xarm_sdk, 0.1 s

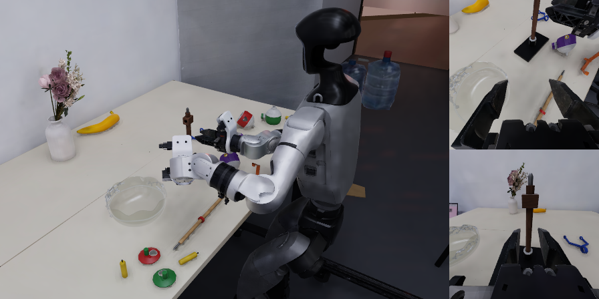R 343 65 139, 99 11 -2, 11 -99 0, 29. L 281 232 124, 51 -58 -63, -77 -64 -3, 69. Camera -264 889 718, 46 -72 -52, -84 -54 0
right.set_servo_cartesian([343.1, 65.4, 138.5, 174.2, -88.8, 12.3])
right.set_gripper_position(286)
left.set_servo_cartesian([281.0, 232.2, 123.9, -177.2, -50.7, -52.4])
left.set_gripper_position(686)

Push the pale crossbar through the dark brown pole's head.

right.set_servo_cartesian([343.6, 63.6, 145.1, -81.2, -89.5, -92.8])
right.set_gripper_position(285)
left.set_servo_cartesian([264.3, 254.9, 106.8, -175.1, -42.1, -61.6])
left.set_gripper_position(578)
